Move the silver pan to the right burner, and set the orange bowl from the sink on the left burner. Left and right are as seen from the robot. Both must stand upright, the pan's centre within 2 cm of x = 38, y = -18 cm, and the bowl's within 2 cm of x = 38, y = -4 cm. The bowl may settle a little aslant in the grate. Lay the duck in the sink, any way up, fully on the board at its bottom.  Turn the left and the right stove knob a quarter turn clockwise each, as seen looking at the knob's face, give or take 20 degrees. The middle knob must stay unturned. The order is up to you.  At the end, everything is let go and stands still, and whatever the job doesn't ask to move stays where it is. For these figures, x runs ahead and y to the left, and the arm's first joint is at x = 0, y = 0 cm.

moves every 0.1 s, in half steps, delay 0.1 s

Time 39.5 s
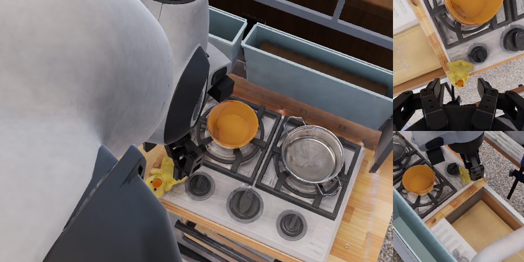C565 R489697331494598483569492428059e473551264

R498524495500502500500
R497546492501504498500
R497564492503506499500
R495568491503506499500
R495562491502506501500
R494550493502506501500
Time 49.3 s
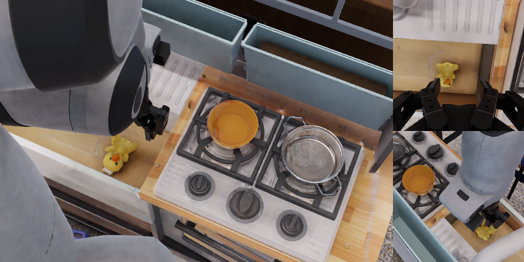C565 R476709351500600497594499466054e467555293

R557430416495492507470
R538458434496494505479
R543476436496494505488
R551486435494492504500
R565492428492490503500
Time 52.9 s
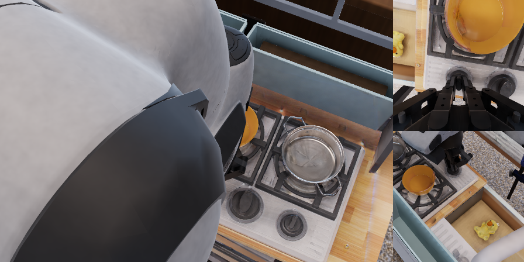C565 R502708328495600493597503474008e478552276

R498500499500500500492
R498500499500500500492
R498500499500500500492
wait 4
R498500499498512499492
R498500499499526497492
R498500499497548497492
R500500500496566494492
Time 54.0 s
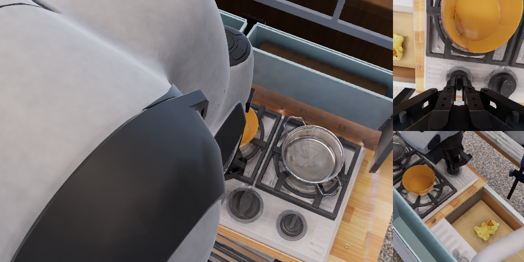C565 R502708328495600493593502464008e477552276

R500500500496578494492
R498500499496584494492
R498500499496586494492
R498500499496586494492
R498500499495586491492
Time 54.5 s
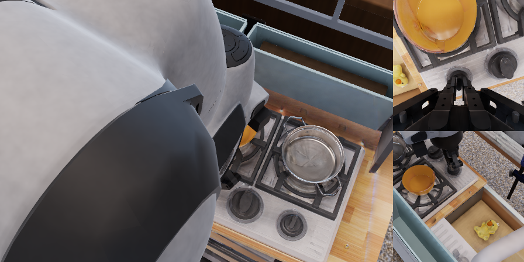C565 R502708328495600493563498423008e477552276

R500500500495588491492
R500500500495588491492
R500500500496588494492
R499500502496588494492
R499500502496586494492
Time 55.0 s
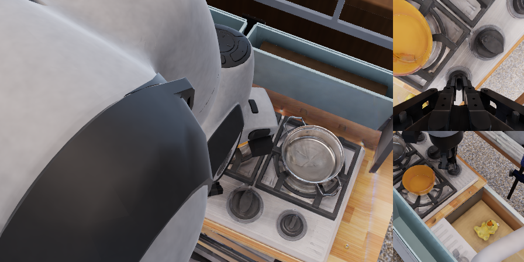C565 R502708328495600493512493401009e476552277

R499500502496574494491
R499500502496562494491
R499500502498540495491
R499500502499522497491
R499500502499510497491
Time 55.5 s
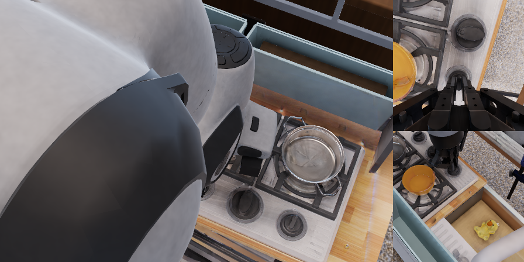C565 R502708328495600493477492403009e475552277

R499500502499506497491
hold
hold
hold
hold
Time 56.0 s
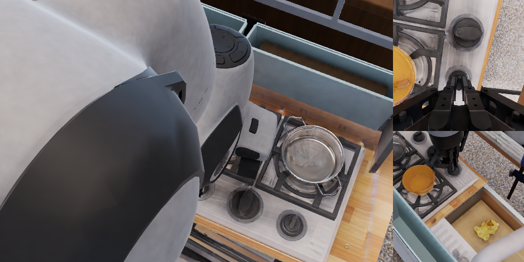C565 R502708328495600492474491404009e475552277

hold
hold
R499500502500498500514
R499498502500498500512
R499498502500498500512
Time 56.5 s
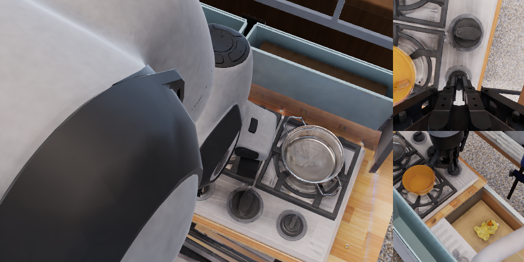C565 R502708329496600492475492404018e475552277

hold
R505486498
R505472498
R511452496502490501500
R517434492501480503500
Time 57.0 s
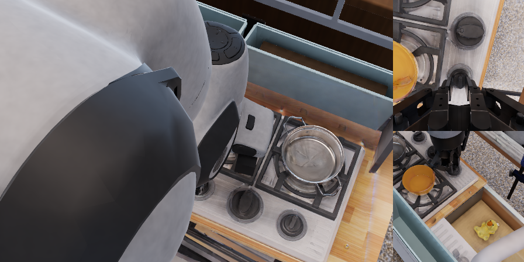C565 R502707329497600492477492403021e474551275

R523434488503466503500
R527440483505456504500
R534454478505450504500
R536464472504448506500
R544474465502446505500
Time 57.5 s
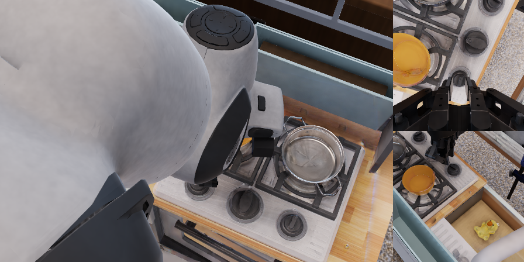C565 R506699329498600495502495400021e472551264

R550478461502446505500
R561480457503446503500
R570482454503446503500
R575484454501446503500
R577486455501446503500
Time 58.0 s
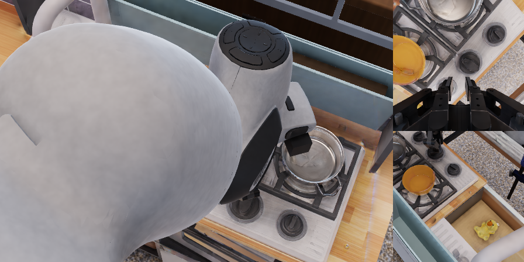C565 R516698323500600497535497406021e473552259

R578490456501446503500
R579492454500446504500
R577498455501446503500
R574502456499444502500
R563506462499444502500
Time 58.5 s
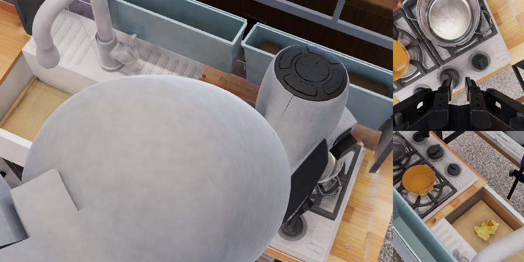C565 R529696316500600499563500423021e475552257

R552510471499444502500
R543518477500444500500
R536526483500444500500e537502530
R528536486500458500500
R523540488497472501500
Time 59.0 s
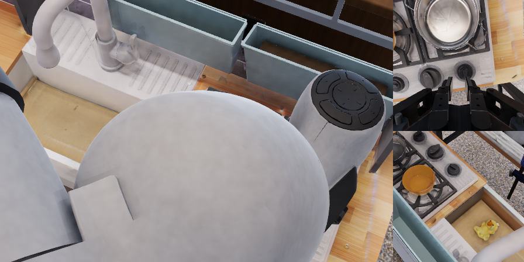C565 R536699313500600501585501447021e479552259

R519538491496482500500
R517532492496490500500
R517528492496494500500
R515526491
R513522490
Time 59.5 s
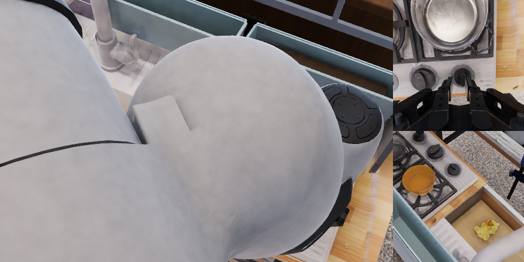C565 R537705313500600501588500452021e483553268

R513522490
R512522492
R510518491
R511512490
R500500500500500500500
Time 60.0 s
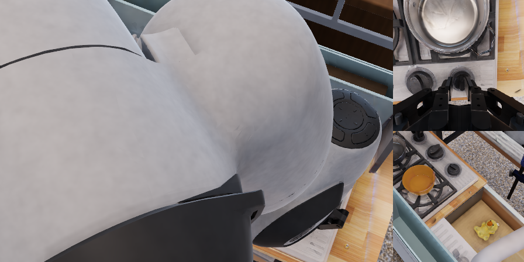C565 R537707313500600501588500452021e484553275

hold
hold
hold
hold
hold
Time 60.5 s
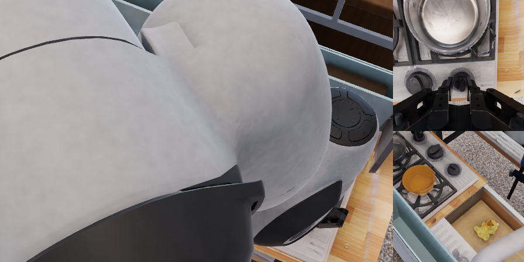C565 R538708313501600500588499452021e484553276

hold
R497498503
R497498503
hold
hold
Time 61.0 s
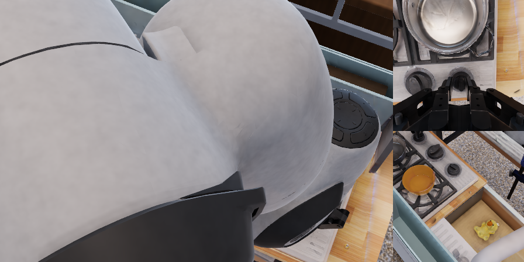C565 R538707313501600501588500452021e484553275

hold
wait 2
R501502494
R503502488
R506504487498498504500
R506508487
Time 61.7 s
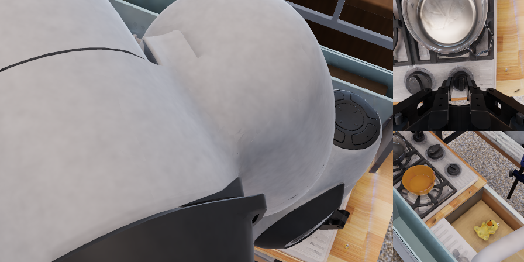C565 R538707312500600501588500452021e484553275

R505508493
R506506496
R507506494
R508504492
R508504491
